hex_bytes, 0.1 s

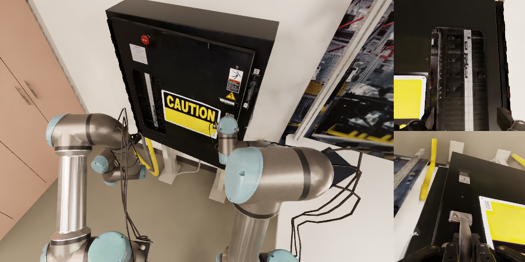R 177 823 741, 13 76 63, -98 1 19, 20. L -339 906 802, 31 18 94, -95 0 31, 87. Camera 868, 2 75 66, 100 -3 0

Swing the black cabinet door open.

8368157D381B805810FFC80080080080080080000F
